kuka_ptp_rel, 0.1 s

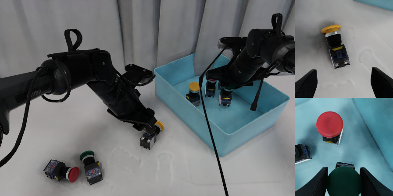R joints 4 138 -118 4 49 -2, 581 -250 99, 45 7 -89, 7 -100 -4, 37. L joints -28 130 -104 -21 52 25, 437 1 101, 17 -40 -90, -70 -69 18, 65. Camera -4 -12 576, 75 -1 -67, -2 -100 -1

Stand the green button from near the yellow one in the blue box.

R: PTP_REL {A1 0.05, A2 0.44, A3 0.01, A4 -0.17, A5 -0.18, A6 0.12}
R: GRIP(0.0)
L: PTP_REL {A1 -0.79, A2 0.08, A3 0.07, A4 2.00, A5 -0.42, A6 -2.70}
L: GRIP(66.1)
